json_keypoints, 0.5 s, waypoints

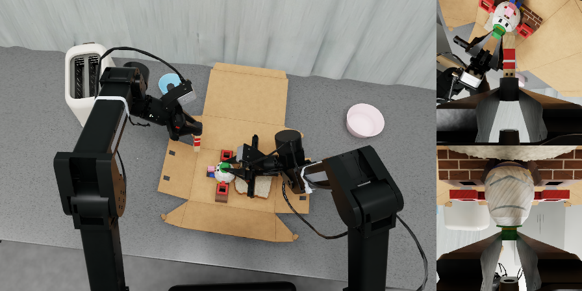R 368 16 100, 13 93 -34, -99 14 0, 18. L 432 96 213, -7 -79 -60, 88 23 -41, 23. Camera 60 52 956, 40 -2 -92, -2 -100 1
{"right": {"points": [352.6, -95.8, 140.9, 387.0, 13.5, 100.5, 349.6, 18.8, 100.5]}, "left": {"points": [440.1, 191.2, 285.6, 451.0, 100.9, 204.4, 412.6, 90.8, 222.1]}}

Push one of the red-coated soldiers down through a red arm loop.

{"right": {"points": [352.7, -95.7, 141.0, 378.4, 14.8, 100.6, 358.6, 17.6, 100.6]}, "left": {"points": [439.7, 163.1, 218.6, 435.2, 59.1, 158.0, 415.4, 61.9, 158.1]}}
